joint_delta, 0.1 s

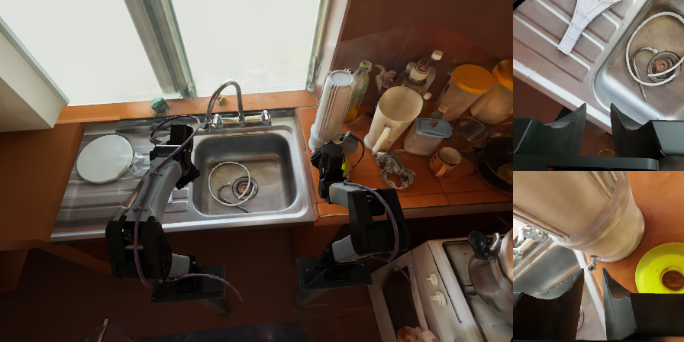R joints 1 83 27 34 14 37, 390 -244 266, 91 -22 -36, -39 -78 -49, 22. L joints -6 80 64 -53 -18 -38, 289 229 303, 37 27 -89, 57 -82 -1, 30. Camera -162 12 1085, 52 -2 -86, -8 -100 -2

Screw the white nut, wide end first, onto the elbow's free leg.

R469525486547395427499 L500500500500500500501
